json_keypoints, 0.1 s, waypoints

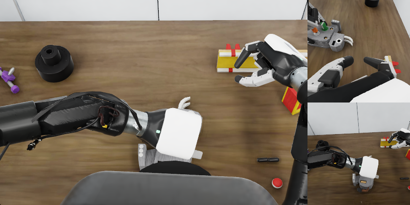R 527 -148 119, 8 79 -61, 100 -4 7, 21, tips -5 122 181, -4 161 177, -14 122 115, -33 124 111, -52 127 109. L 381 -5 49, 26 -5 -96, -32 -95 -4, 76, tips 9 91 185, 8 186 179, 17 123 114, 36 124 110, 55 127 108. Camera -5 -6 864, 52 5 -85, 0 -100 -6
{"right": {"points": [517.9, -243.1, 191.6, 506.5, -147.3, 117.4, 547.7, -149.1, 120.3], "thumb": [-5.3, 121.8, 181.2], "index": [-4.5, 161.2, 177.0], "middle": [-14.1, 122.2, 114.7], "ring": [-33.3, 124.1, 111.3], "little": [-52.2, 127.4, 108.8]}, "left": {"points": [349.1, 0.6, 164.4, 365.3, -50.9, 46.9, 396.1, 40.0, 50.6], "thumb": [9.2, 91.4, 185.0], "index": [7.7, 186.2, 179.2], "middle": [17.2, 123.4, 114.3], "ring": [35.6, 123.9, 110.3], "little": [54.9, 127.1, 107.5]}}

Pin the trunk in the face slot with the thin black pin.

{"right": {"points": [517.3, -243.3, 191.6, 504.4, -147.0, 117.3, 550.8, -149.5, 120.7], "index": [-4.4, 159.7, 176.4]}, "left": {"points": [344.5, 12.3, 165.2, 358.5, -32.0, 47.8, 394.6, 37.4, 52.1], "thumb": [9.2, 91.2, 185.0], "index": [7.7, 186.3, 179.2], "middle": [17.1, 123.4, 114.3]}}
